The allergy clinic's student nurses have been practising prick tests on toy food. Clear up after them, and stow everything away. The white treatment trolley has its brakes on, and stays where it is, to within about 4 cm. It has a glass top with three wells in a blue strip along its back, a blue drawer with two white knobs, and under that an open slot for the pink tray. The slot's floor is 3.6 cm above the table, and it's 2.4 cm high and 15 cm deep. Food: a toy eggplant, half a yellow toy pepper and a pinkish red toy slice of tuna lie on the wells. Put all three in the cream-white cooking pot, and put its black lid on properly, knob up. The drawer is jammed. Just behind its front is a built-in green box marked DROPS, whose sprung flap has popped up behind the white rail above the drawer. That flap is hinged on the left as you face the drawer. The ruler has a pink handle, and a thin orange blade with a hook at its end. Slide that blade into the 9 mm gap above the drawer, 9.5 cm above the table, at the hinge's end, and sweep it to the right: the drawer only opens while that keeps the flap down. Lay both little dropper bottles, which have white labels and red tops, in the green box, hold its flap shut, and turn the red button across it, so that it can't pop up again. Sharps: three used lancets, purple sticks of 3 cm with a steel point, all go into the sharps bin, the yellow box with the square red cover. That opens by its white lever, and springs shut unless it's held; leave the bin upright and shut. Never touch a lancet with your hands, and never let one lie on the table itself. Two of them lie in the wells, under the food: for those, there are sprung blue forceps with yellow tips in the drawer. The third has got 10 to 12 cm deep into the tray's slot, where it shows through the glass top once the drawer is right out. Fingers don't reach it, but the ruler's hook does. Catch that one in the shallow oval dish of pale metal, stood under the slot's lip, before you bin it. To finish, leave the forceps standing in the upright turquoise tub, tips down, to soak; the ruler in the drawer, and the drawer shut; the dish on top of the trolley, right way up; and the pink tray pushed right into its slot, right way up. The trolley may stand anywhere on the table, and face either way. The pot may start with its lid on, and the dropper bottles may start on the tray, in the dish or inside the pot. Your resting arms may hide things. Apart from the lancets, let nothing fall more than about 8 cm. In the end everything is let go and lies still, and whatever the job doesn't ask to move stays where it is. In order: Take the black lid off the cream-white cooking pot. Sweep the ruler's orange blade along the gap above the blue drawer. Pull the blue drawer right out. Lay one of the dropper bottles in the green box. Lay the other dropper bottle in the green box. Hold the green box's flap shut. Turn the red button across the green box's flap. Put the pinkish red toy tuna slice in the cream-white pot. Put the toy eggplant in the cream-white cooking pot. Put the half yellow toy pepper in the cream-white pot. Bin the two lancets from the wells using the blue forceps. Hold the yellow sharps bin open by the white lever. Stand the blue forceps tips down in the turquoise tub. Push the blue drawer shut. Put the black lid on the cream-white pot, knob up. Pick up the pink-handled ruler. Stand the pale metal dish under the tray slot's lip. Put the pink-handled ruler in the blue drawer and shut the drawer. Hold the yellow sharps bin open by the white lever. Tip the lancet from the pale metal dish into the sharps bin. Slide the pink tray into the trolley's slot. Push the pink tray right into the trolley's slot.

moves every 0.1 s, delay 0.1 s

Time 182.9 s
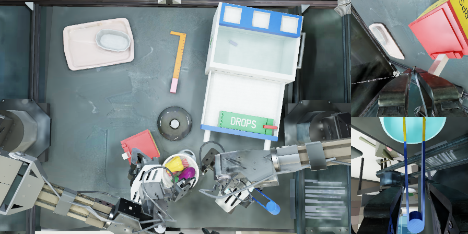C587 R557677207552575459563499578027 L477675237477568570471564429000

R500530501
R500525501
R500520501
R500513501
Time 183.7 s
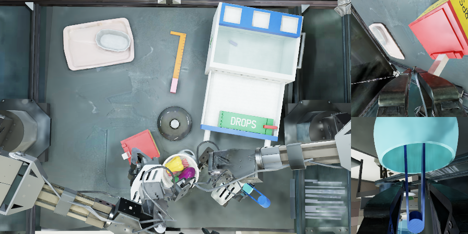C587 R557690207552575459563499578027 L477675237477568570471564428000

R500508501
R501509501
R501508501
R500505501
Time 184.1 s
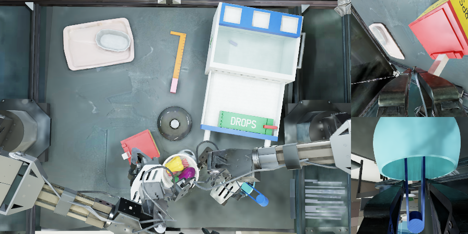C587 R557693207552575459563499578027 L477675237477568570471564428000

R500502501
hold
hold
hold
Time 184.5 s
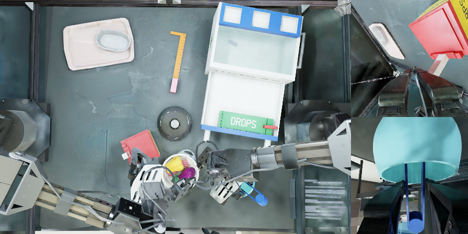C587 R557694207552575459563499578027 L477675237477568570471564428000

R501500501500500500524
R500500501500500500524
R500499501500500500513
hold
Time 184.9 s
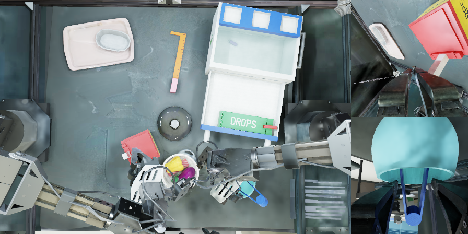C587 R557694207552575459563499578048 L477675237477568570471564428000

hold
hold
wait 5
R492490505
R485479510500500502500
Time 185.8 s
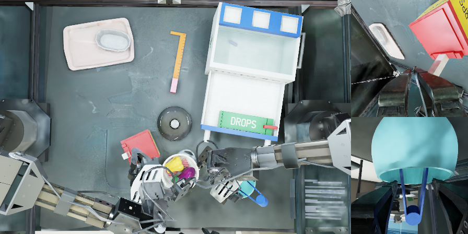C587 R557693207553574459562499578049 L477675237477568570471564428000

R484478515505505505500
R489482517511509507500
R494489516515512508495
R498495515516513508495
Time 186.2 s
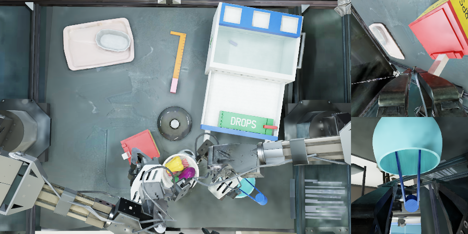C587 R554687213546581463569494572048 L477675237477568570471564428000

R502499515517513507490
R503500515517513507492
R504501514517512508489
R504502514517512508492
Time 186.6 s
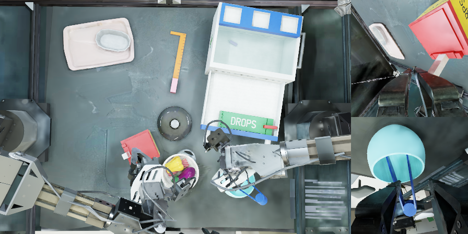C587 R555686218535590472580487559037 L477675237477568570471564428000

R504502514518512508488 L504506503499494497514
R504502514518513507492 L508512506497487494508
R504502514518513507489 L512516509495482492508
R504502514517512507492 L513518510494481492500
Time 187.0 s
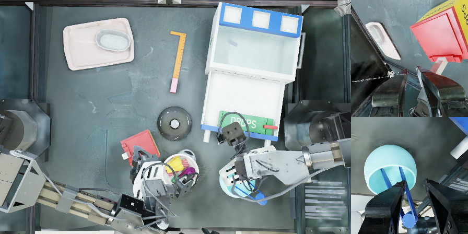C587 R557687224523597490591483538022 L479676239474572565485563424009

R504502515518512507488 L513519509494481491509
R503502515518512507492 L513519508494481491507
R503502515518512507492 L513519507494482491510
R504502515518511507495 L513519508494482492507
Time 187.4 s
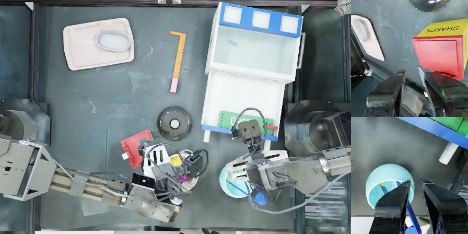C587 R559687229515599508597484519008 L483680242470580552512558419020

R504502516518512507492 L514519508494482491509
R504502516518512507500 L513519508494481491506
R504502516519512506500 L514519508494481491509
R504504517519512505500 L514519507494482491507
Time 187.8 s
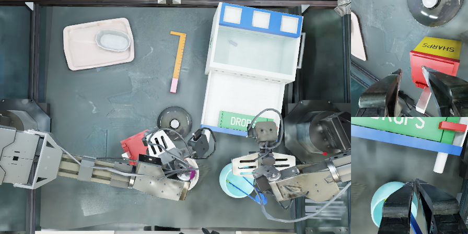C587 R560687234509596526600491499000 L487684246470587539538549421031

R505504517519512505500 L513516508494482491510
R505504517520511505500 L513515507494482491507
R503503511514506503500 L513515507493482490509
R501502505507502500500 L514516507493482490506
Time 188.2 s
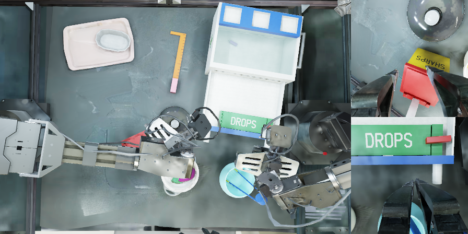C587 R562687238509590542599498484000 L491687248474592529558539428041

R499502504503500499500 L513516507493481491500
R498502503 L511515507494481491500
R499503502 L511516508494482491500
R499503502 L511515508494482490500
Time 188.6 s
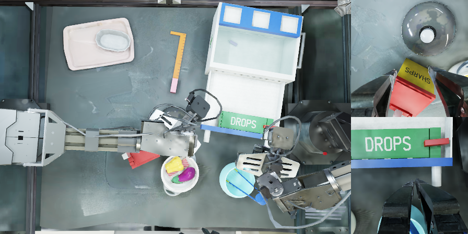C587 R562687239509589545599498484000 L496692252482597515580524444045

R499502502 L510513507493483491500
L509510506494485492500
L507507505495488493500
L504505501497493496500
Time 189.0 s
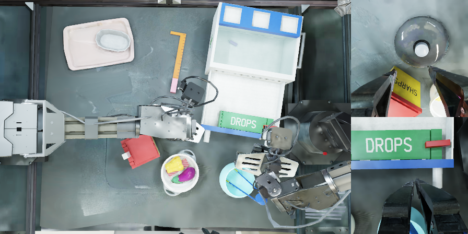C587 R562688239509588546599498484000 L500696255490599507591512460045

L504503501498494496500
L504504501497494496500
L505505502497492495500
L506505504497492495500
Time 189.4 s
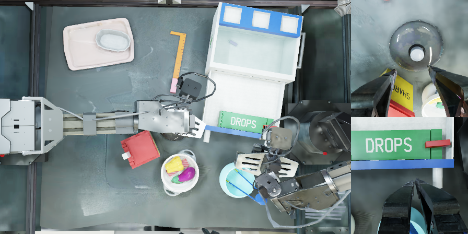C587 R562688239509588546599498484000 L502697255494600504594507466045

L504504503497493496500
L502502501498496498500
hold
L499501498
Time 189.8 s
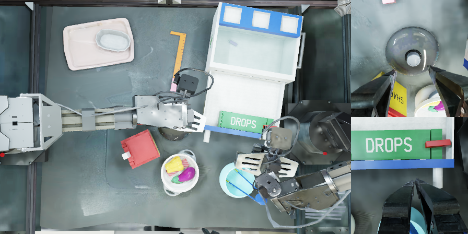C587 R562688239509588546599498484000 L503698256498600502596502472045

L499501498
L499501498
hold
hold
hold
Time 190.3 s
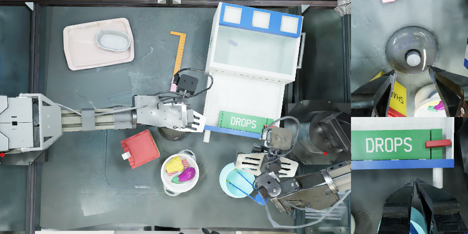C587 R562688239509588546599498484000 L503698256498600501596502473045

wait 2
R499512501 L501513496
R499526502501500501500 L502525493499500501500
R500525510501501502500 L502530493
R502518517 L500534494
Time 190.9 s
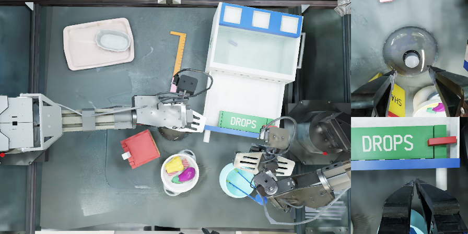C587 R562694240508588546599500483000 L504701256500600501596500474045

R503508525 L498534494
R504502529 L498533495
R504499533 L497525496
R506499537 L497517497
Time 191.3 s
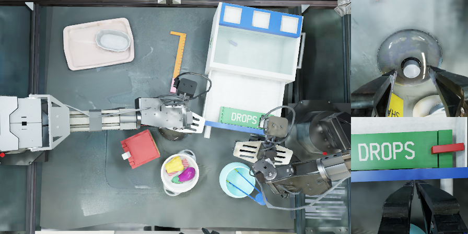C587 R563696249508588546598500482000 L504709255500600501596500474045

R506499539 L497513497
R507500539 L497512497
R506500539 L497511497
R506500538 L497511497
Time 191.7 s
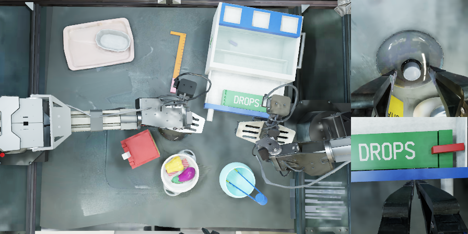C587 R565696262508589546598501482000 L504710255499600501596501474045

R507500538 L499505497
R507500538 L500498498500500500500
R506500536 L500499498
R505500531 L501499498
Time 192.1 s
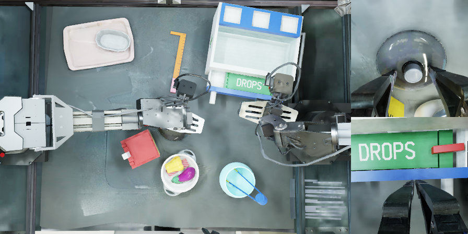C587 R567696274508589546598501482000 L504710255499600501596502474046

R504500525 L501499498
R502500515 L501499498
R502500512 L501499498
R503501512 L501499498
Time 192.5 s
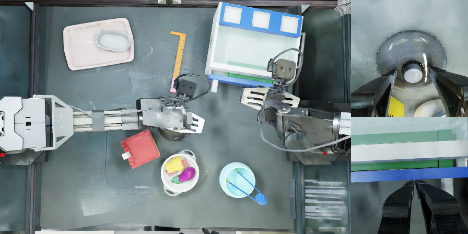C587 R568696281508588546598501481000 L504710255499600501596502474046

R503501513 L501499498
R502501512 L501499498
R502501510 L501499498
R502501510 L501499498
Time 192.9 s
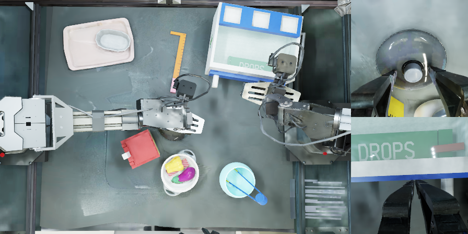C587 R569696285507588546598501482000 L504710255498600501596502474046

R502501510
R503501509 L501499502
R502501506 L501499503
R502501504 L501499504
